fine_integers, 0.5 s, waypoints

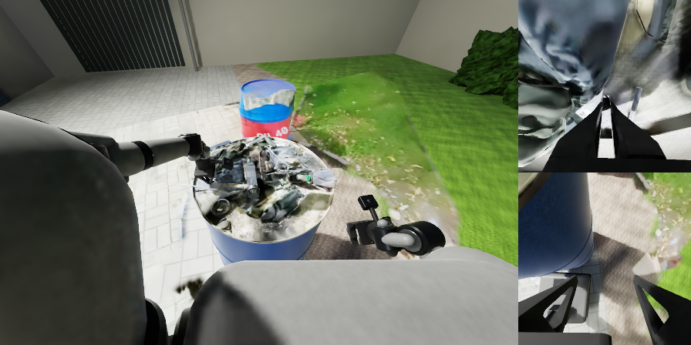R 347 -296 -17, 52 -8 -85, 8 -99 15, 89. L 550 268 12, 0 0 -100, -100 -9 0, 13. Base. Camera 66 60 556, 70 0 -72, -1 -100 0
34661,-29634,-1653,29073,1819,8049,8936,54966,26813,1189,-23184,21177,22,1300,0,0,0

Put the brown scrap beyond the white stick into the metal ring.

34673,-29625,-1682,29062,1824,8073,8936,54349,26115,3933,-22905,21595,54,666,-6,-1,-7
